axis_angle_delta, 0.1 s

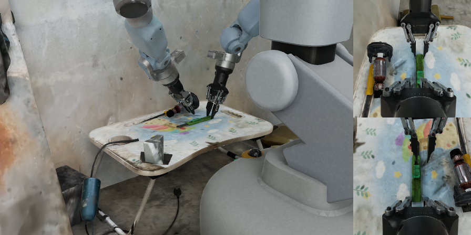R 479 -151 13, 0 35 -94, 100 0 0, 23. L 492 -66 45, 5 -58 -81, -100 -1 -5, 22. Camera -593 865 581, 73 -58 -37, -62 -78 0

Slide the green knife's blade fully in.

right position: 0.0 0.0 0.0; rotation: -0.98 0.05 0.20 0.1; gripper: 0.0
left position: -1.0 0.1 -0.6; rotation: 0.18 0.97 -0.19 2.3; gripper: 2.1
